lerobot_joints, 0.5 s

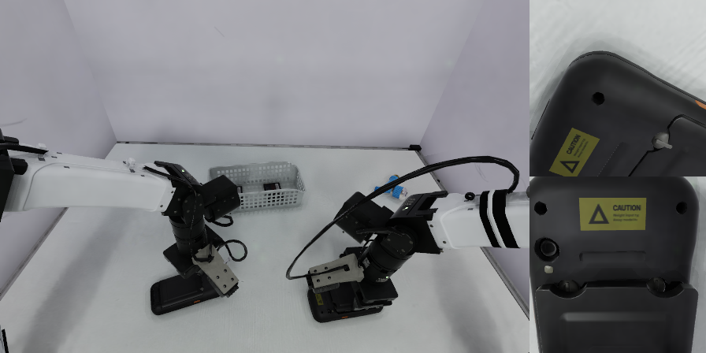R joints 47 93 52 -40 -4 -54, 193 -181 40, 4 15 -99, 98 17 7, 59. L joints -48 111 75 -54 0 84, 235 144 37, 0 1 -100, -75 66 1, 0. Camera -86 4 589, 76 0 -65, 2 -100 2
{"right_j1.pos": 46.6, "right_j2.pos": 93.0, "right_j3.pos": 51.8, "right_j4.pos": -40.1, "right_j5.pos": -4.4, "right_j6.pos": -53.6, "right_grip.pos": 63, "left_j1.pos": -48.0, "left_j2.pos": 111.1, "left_j3.pos": 75.5, "left_j4.pos": -54.3, "left_j5.pos": 0.1, "left_j6.pos": 84.0, "left_grip.pos": 0}

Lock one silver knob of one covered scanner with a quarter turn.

{"right_j1.pos": 46.6, "right_j2.pos": 92.4, "right_j3.pos": 51.3, "right_j4.pos": -40.3, "right_j5.pos": -4.4, "right_j6.pos": -53.6, "right_grip.pos": 51, "left_j1.pos": -47.8, "left_j2.pos": 111.8, "left_j3.pos": 74.9, "left_j4.pos": -54.0, "left_j5.pos": 0.4, "left_j6.pos": 13.5, "left_grip.pos": 0}
